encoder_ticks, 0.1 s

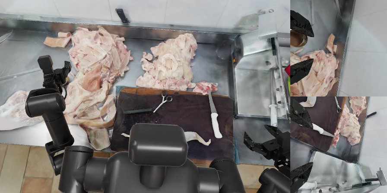R joints 34 -9 -60 -139 -6 42 73, 274 -446 198, 77 31 -57, 38 -92 2, 95. L joints -10 17 30 -129 21 84 3, 511 486 204, 79 26 -55, 31 -95 0, 64. Camera -24 22 1250, 36 2 -93, 8 -100 1
2437,1943,1368,468,1984,2526,2880,95,1933,2247,2391,586,2284,2999,2077,64

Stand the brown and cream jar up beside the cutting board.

2437,1943,1368,468,1984,2526,2880,95,1940,2249,2392,587,2284,2994,2074,66
